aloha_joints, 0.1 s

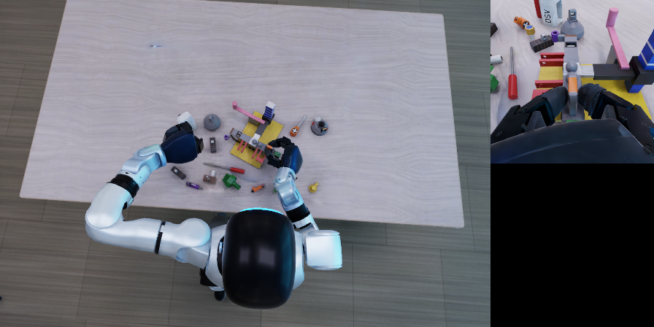R joints -16 -4 25 -14 -11 52 -35, 299 -41 70, 42 76 -50, 88 -48 1, 7, tips -15 84 124, -14 98 123, -51 51 53. L joints -70 103 -85 -15 67 -5 43, 295 213 187, 71 17 -68, 4 -98 -20, 26, tips 2 66 126, 3 98 132, 43 43 56. Camera 31 27 996, 23 1 -97, 3 -100 0
[-1.230, 1.791, -1.479, -0.257, 1.173, -0.081, 0.753, 0.28, 0.002, 0.066, 0.126, 0.003, 0.098, 0.132, 0.043, 0.043, 0.056, -0.276, -0.078, 0.436, -0.245, -0.187, 0.906, -0.609, 0.08, -0.015, 0.084, 0.124, -0.014, 0.098, 0.123, -0.051, 0.051, 0.053]

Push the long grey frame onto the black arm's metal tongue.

[-1.230, 1.791, -1.479, -0.257, 1.173, -0.081, 0.753, 0.34, 0.002, 0.067, 0.126, 0.003, 0.098, 0.131, 0.043, 0.043, 0.056, -0.288, -0.080, 0.427, -0.238, -0.181, 0.901, -0.598, 0.00, -0.015, 0.084, 0.124, -0.014, 0.098, 0.123, -0.051, 0.051, 0.053]
